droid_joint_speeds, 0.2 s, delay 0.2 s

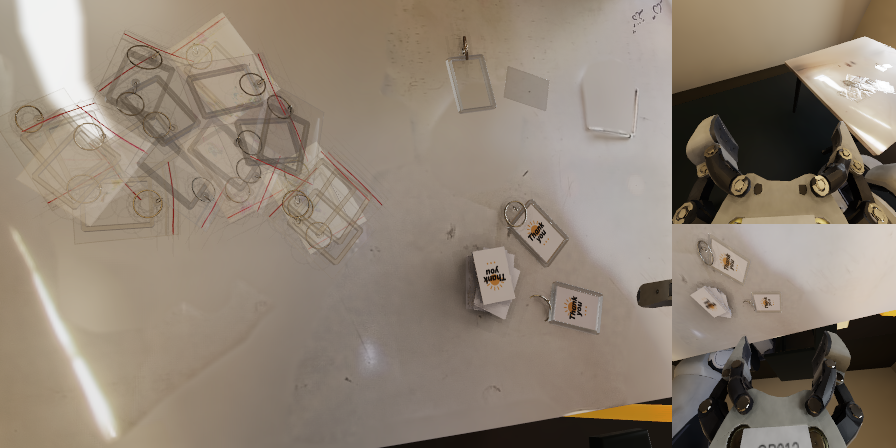R joints 75 -42 -109 -84 45 -1 67, 335 -564 115, 0 0 -100, -25 -97 0, 90. L joints 100 -57 -151 -122 0 -31 -81, 355 434 306, 88 -40 -26, -41 -91 1, 126. Camera 298 2 708, 18 -35 -92, -6 -94 35

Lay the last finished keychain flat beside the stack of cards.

done
